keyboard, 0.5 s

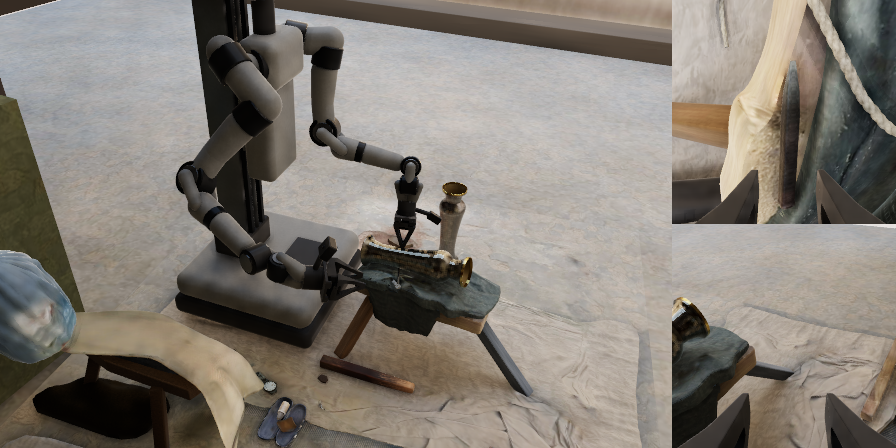R 55 895 1074, 98 17 11, 11 3 -99, 34. L 209 1094 1495, -8 93 -37, -15 -38 -91, 26. Base. Camera 1372, 0 56 83, 100 0 0

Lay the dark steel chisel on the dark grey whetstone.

L> f10 s8 k1 j1 x1
